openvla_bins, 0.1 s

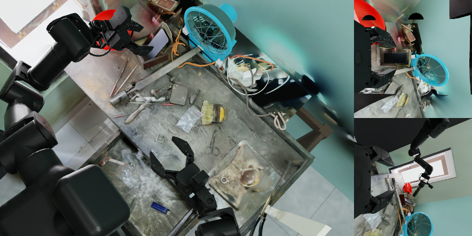R -55 90 1220, -62 -71 32, 77 -50 39, 90. L -114 -294 1344, 60 -11 79, 44 87 -22, 84. Camera 1395, 0 -24 -97

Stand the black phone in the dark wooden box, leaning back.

done
